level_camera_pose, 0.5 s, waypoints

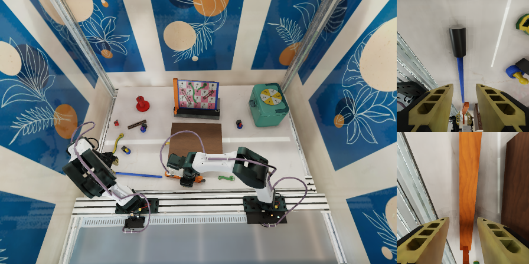R -61 947 272, -12 99 2, 18 0 98, 45. L -429 912 313, 24 97 -2, 10 0 100, 37. Camera 973, -1 87 50, 100 1 0
R485737318488599502518500598045 L393728328524597498510500600037

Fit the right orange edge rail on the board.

R485737318488599502519500598046 L394727327525597497509500600038
